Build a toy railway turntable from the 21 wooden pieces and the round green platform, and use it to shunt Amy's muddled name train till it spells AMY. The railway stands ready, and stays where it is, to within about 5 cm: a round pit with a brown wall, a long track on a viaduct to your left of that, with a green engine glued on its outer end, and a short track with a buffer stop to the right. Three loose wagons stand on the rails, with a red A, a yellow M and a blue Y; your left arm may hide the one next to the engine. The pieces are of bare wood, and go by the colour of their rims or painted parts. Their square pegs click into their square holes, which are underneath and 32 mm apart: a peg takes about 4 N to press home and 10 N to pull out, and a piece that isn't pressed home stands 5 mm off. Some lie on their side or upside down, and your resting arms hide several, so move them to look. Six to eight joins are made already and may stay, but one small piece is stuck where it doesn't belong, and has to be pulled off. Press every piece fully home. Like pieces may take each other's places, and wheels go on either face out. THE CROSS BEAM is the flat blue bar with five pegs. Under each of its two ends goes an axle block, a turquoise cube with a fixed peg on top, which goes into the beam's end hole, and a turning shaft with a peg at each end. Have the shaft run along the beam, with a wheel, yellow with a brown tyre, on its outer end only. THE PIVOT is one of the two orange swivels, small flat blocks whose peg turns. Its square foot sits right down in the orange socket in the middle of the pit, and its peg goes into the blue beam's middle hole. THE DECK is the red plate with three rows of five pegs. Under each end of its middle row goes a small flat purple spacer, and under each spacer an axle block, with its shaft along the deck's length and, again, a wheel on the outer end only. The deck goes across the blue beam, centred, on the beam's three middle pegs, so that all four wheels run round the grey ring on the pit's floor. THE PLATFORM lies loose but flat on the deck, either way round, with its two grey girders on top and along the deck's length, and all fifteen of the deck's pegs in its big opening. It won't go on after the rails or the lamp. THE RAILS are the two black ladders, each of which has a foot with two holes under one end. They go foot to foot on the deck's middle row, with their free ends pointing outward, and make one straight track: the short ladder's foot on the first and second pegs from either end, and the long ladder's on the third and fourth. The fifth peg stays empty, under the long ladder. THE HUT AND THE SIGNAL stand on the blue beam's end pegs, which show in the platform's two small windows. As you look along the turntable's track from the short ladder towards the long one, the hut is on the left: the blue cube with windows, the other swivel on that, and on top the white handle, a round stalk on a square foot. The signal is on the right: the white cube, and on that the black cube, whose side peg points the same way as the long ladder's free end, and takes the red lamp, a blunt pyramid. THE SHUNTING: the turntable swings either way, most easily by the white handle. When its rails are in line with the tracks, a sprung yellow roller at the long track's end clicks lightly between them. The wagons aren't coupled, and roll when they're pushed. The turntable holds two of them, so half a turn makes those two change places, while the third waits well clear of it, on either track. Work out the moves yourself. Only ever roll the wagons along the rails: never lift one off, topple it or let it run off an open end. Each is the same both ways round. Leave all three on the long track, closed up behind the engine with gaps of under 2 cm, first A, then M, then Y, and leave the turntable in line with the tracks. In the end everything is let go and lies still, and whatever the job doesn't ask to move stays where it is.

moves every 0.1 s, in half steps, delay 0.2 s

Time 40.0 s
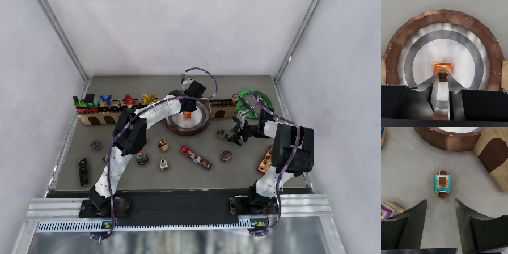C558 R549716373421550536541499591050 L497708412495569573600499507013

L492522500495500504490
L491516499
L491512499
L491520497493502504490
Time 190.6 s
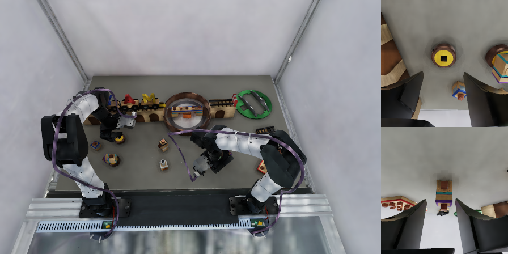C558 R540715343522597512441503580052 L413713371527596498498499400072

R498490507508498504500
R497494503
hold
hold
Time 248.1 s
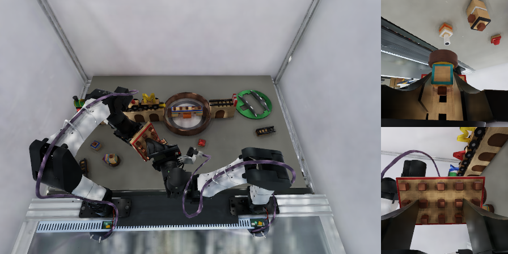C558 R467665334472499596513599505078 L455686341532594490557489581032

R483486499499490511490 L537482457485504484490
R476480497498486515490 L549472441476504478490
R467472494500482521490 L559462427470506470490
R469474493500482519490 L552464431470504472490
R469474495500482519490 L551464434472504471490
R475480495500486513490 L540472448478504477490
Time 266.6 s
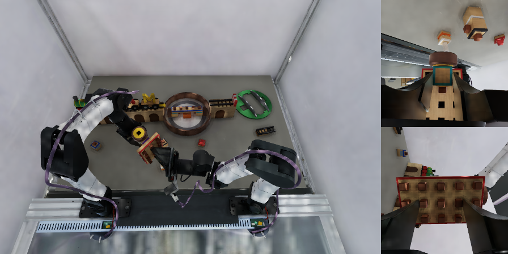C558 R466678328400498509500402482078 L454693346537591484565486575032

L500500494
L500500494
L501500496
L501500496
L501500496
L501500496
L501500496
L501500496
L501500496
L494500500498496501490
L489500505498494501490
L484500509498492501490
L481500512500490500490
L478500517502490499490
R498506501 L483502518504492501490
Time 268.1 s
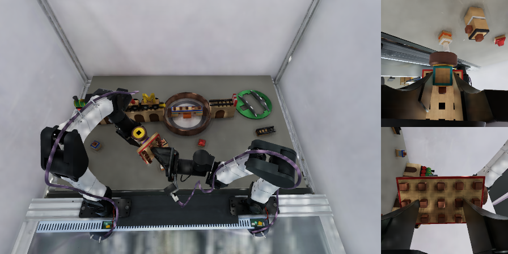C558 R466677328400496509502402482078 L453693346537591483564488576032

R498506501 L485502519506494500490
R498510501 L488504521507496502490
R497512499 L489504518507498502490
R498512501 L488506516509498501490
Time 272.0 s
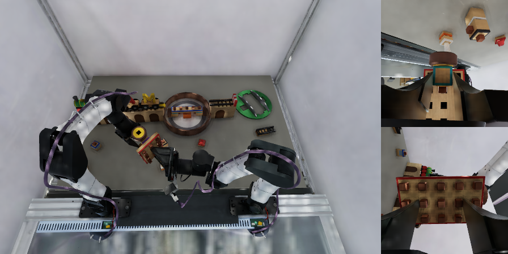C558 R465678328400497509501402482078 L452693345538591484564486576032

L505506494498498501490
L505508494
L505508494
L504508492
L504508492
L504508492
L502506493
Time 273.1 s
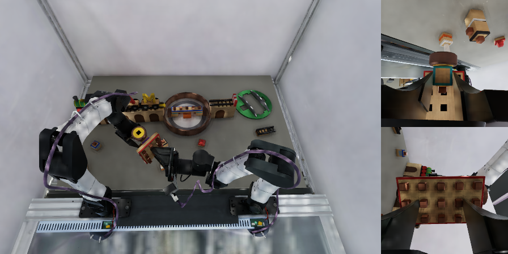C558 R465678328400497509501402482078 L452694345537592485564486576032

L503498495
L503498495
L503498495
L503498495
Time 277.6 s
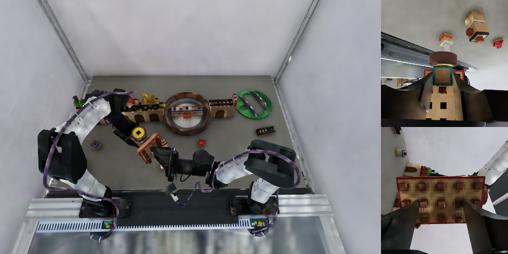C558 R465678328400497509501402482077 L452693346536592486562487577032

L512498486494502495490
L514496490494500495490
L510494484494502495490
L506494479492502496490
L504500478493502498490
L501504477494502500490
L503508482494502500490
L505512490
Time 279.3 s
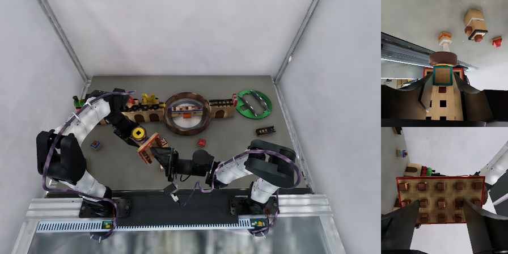C558 R465678328400498509501402482077 L452692346537592487562485577032

L511502476488502495490
L509504482491502499490
L505506490496502499490
L503508495498502501490
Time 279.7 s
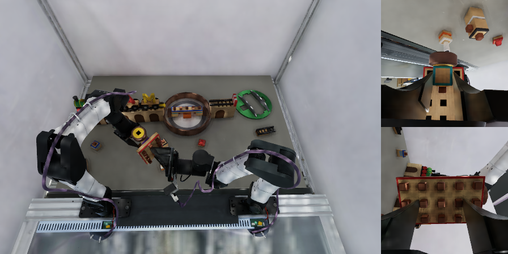C558 R465678328400498509501402482077 L452692345538592487562486577032

L503510495
L503510495
L503508495
L502508493
L502508493
L502508493
L502508493
L502508493
L503506495
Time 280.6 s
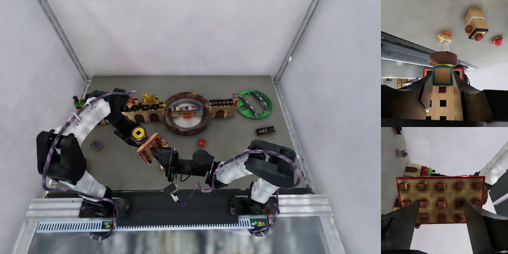C558 R465678328400498509501402482077 L452692345538592487562486577032

L501504496
L503502497
L501500497
L501500497
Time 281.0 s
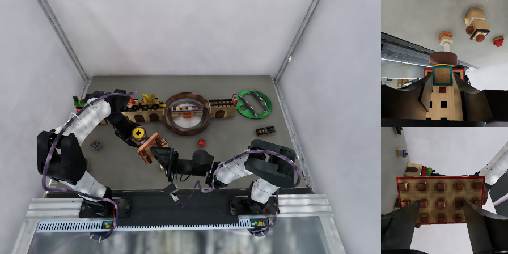C558 R465678328400498509500402482077 L452693345537592487563486577032

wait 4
R500496500 L501498497
L501498497
L501498497
L499502503499502498490
L499506509499506498490
L501506510
L504502511501504496490
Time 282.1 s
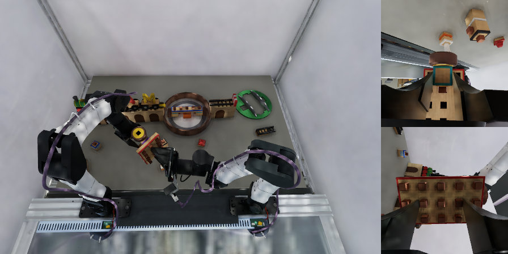C558 R465678328400498509500402482077 L452694345537592485563487577032

R501496502 L501498510503504497490
L500494506505504496490
L503494510505502496490
L506492513506502494490
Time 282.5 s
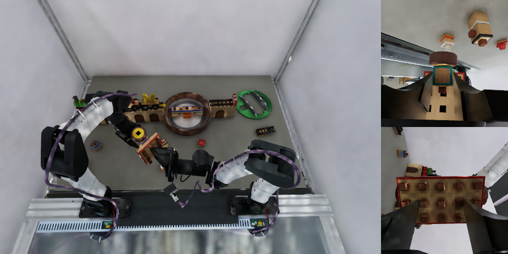C558 R465678328400498508500402482077 L452695345536592483564489576032

L503494510505502496490
L500496508505502496490
L502496508505502496490
L505494509505502494490
L508490498500502494490
L509484489497504490490
L511482482495504489490
L513480481493504490490
L512480479492504488490
L510482484495504491490
L507484489498502492490
L505486494500502494490
L504490501503502497490
L504490501
L504488501
L504488501
L503490501
L504490501
L504488501
L504490501
L502490499
L501492497
L503492497
L501494497
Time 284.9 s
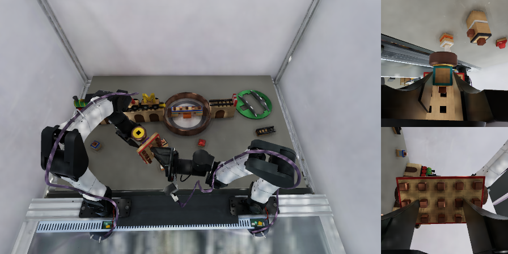C558 R465678328400497509501402482077 L453695346537592483564488575032

L501494497
L501494497
L501496497
L501496497
R499504498 L501498497
R500506500
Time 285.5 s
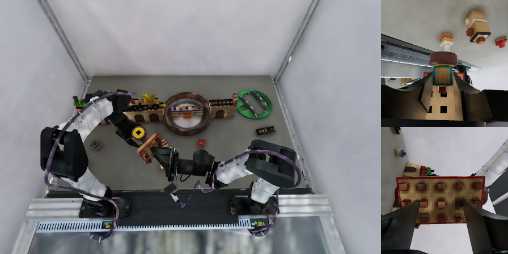C558 R465677328400497509502402482077 L453694346537592484565487575032

R500506500
R500506500
R499504498
R499504498
R500506500
R500506500
R500504500
R500506500 L494498502499496498490
R500504500 L487500506500492500490
R499504498 L482500510500490500490
R499504498 L477502513501490502490
R499504498 L476506516501490504490
R500504500 L478510517504494505490
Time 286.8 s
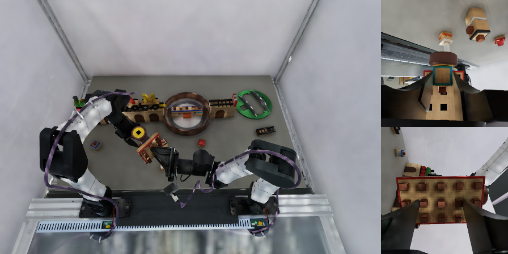C558 R465677328400497509502402482077 L453693345540590484563486577032

R500506500 L478512517505494509490
R500506500 L481510519507498510490
R500506500 L483506518507498510490
R500504500 L482504516507498510490
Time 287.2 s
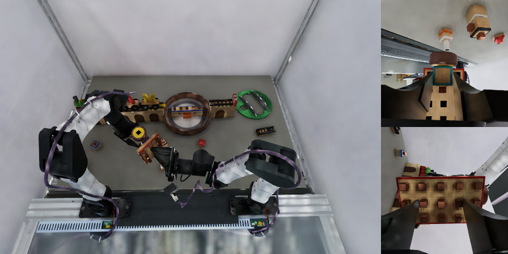C558 R465677328400497509502402481077 L452692345541589483561487578032

R500506500 L484502515507498510490
R501504502 L483504518507498510490
R500504500 L483506518507498510490
R500504500 L481506519507498510490
R499504498 L483508518507498510490
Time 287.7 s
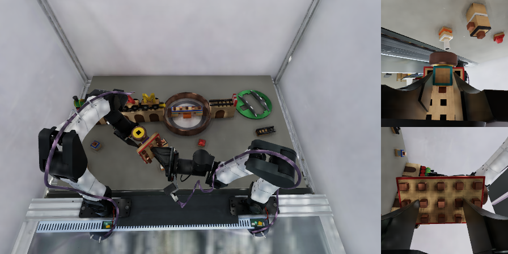C558 R465677328400497509502402481077 L452691345542589482561487578032

R500504500 L481508519507498510490
R500504500 L481510519507498510490
L483510518507498510490
L484512517507498510490
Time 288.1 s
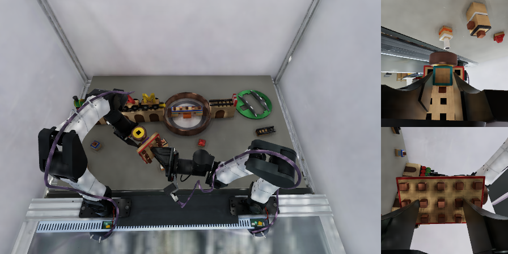C558 R465677328400497509501402482077 L452691345542589482561487578032

L486512517507498508490
L490510516506498506490
L494506514506498505490
L499504511
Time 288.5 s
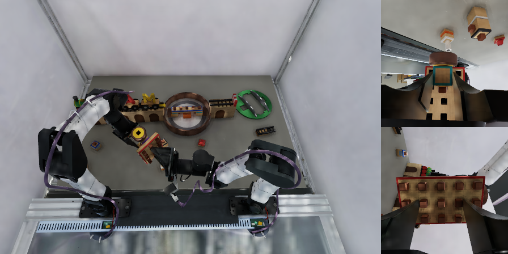C558 R465678328400498509501402482077 L450692345538591483562488578032

L500502508
L504502505
hold
hold
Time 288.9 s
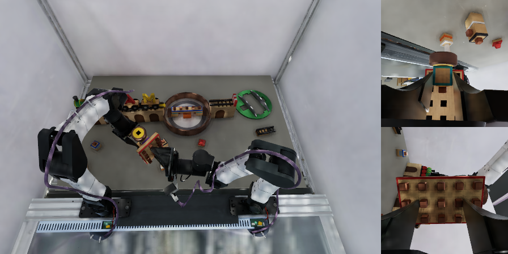C558 R465678328400498509501402482077 L450692347537592486562487578032

hold
hold
hold
L504502499499502498490
L506504500500504500490
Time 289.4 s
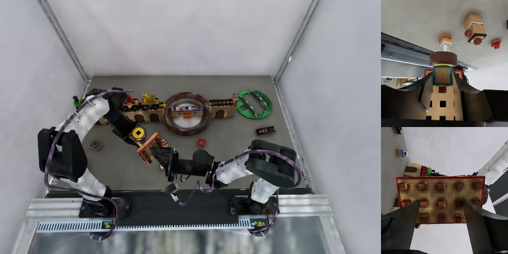C558 R465678328400498509501402482077 L450692347537592486561487578032

L506504500
L504504499
L504504499
L504504499
L504504499
L502504499
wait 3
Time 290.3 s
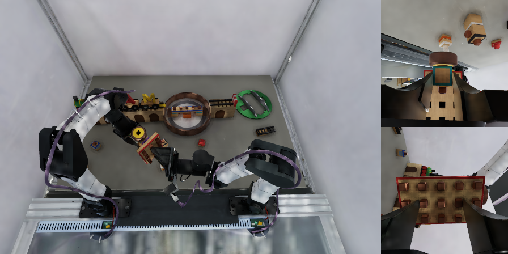C558 R465678328400498509501402482077 L451693347537592486562487577032

hold
L497500499
L493502498
L493502498
L495502497
L501502496
L506502492500504500490
L513502488500508500490
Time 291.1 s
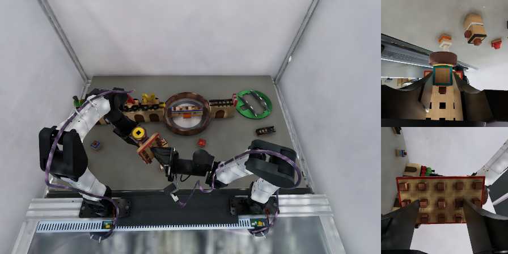C558 R465677328400497509501402482077 L451693347537592486562487577032

L518502484498510501490
L513500481497506499490
L509500482495502497490
L503500484495500497490
L503498484493498498490
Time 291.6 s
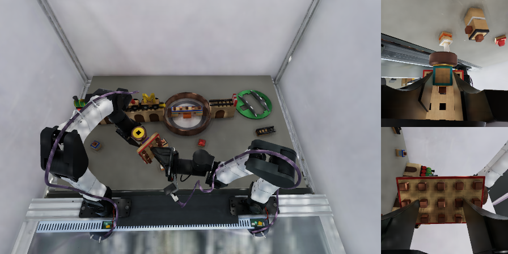C558 R465677328400497509501402482077 L453693346536592484566487574032

L504498486495498497490
L503498491
L502496487
L501496483495500497490
L498498482
L497502482494500500490
L498504486
L499506490496498499490
L502504493
L505502494497498499490
L506498492
L505494490497498497490
L507496481492500496490
L506496473488500495490
L506496473488500495490
L508494472487500493490
L509494470486500494490
L507496475490500495490
L504498480492498496490
L502500485496498499490
L499502490498498501490
L500502492
L500502492
L499502490
L499502490
L499502490
L499502490
L499500490
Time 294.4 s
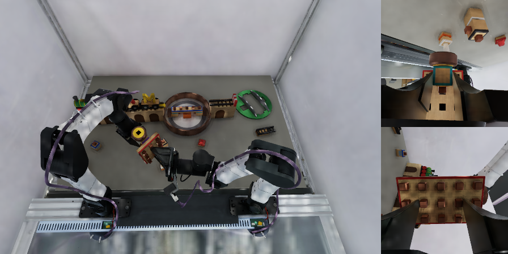C558 R465677328400497509501402482077 L453693346536592485566486574032

L500498492
L501496491
L502496493
L502498493
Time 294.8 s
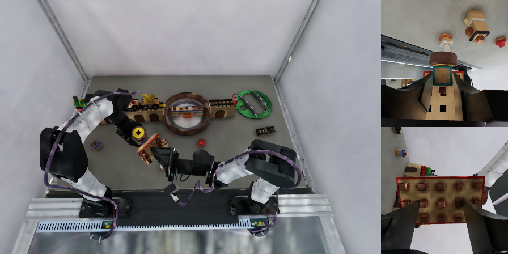C558 R465677328400497509501402482077 L453694346536592485565486574032

L502498493
L503498495
L503498495
L503498495
L503498495
L501498496
L501498496
L501498496
L501498496
L494498500497496499490
L489498505498494501490
L484500509500492500490
L481500512500490500490
L476500516502488499490
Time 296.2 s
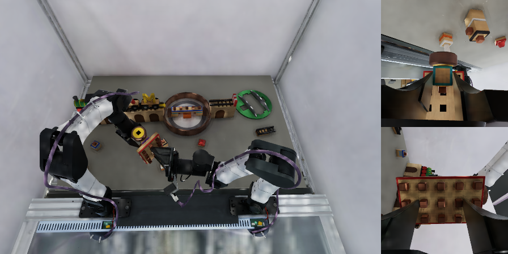C558 R465677328400497509501402482077 L453694345536592485565487575032

L478500517502490499490
L481502519504492501490
L483504520507494502490
L488502521509496501490
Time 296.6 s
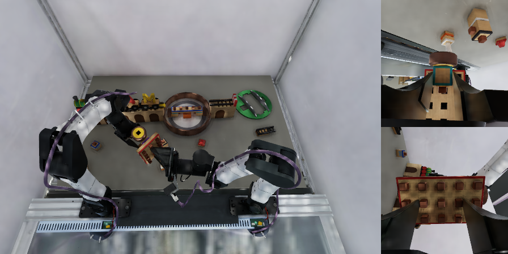C558 R465677328400497509501402482077 L452693344537591483563489577032

L488500521509496503490
L488498521509496503490
L489498520509498503490
L488498523511496503490
L488498523511496503490
L486498523509496503490
L488498523509496503490
L490500522509496503490
L490500522509498503490
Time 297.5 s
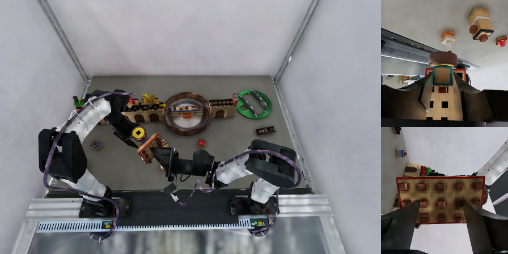C558 R465677328400497509501402482077 L452693344537591483563489577032

L491500519509498501490
L493500519509500501490
L498502513507500502490
L499502509
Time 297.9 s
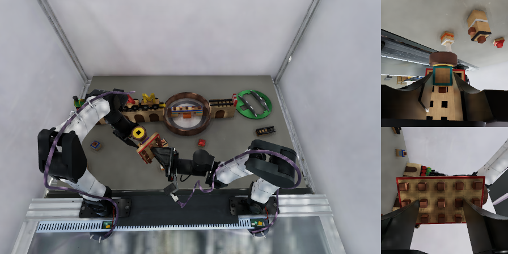C558 R465677328400497509501402482077 L450692346537592485561488578032

L500502506
hold
hold
hold
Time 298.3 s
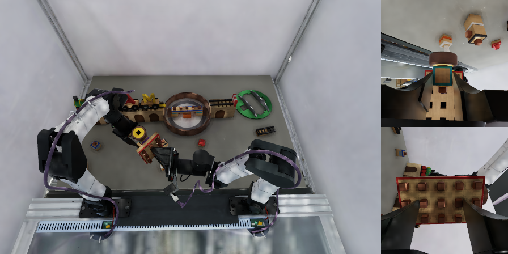C558 R465677328400497509501402482077 L450693347536592487561487578032

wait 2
L499498498
R500500500 L497496499
L497496499
L499496496
L503498491498502501490
L510500486498506501490
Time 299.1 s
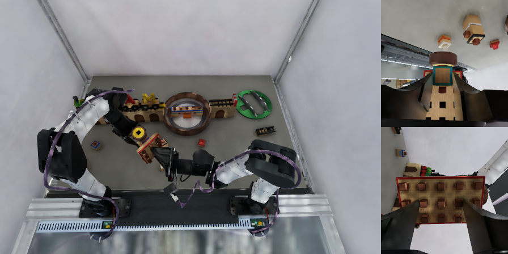C558 R465677328400497509501402482077 L450692348536592488561486578032

L516500483498508501490
L521500479498510501490
L518498478496508499490
L514498477493504498490
L509498481493502498490
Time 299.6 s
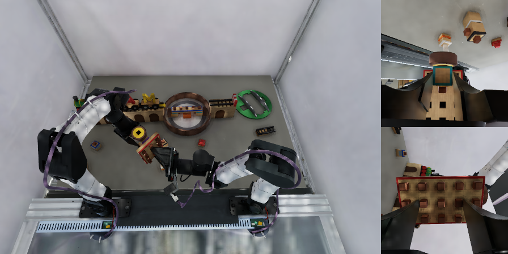C558 R465677328400497509501402482077 L452692346536592487564486575032

L508498479493502498490
L507498483493500498490
L508496487495500497490
L505496482493500498490
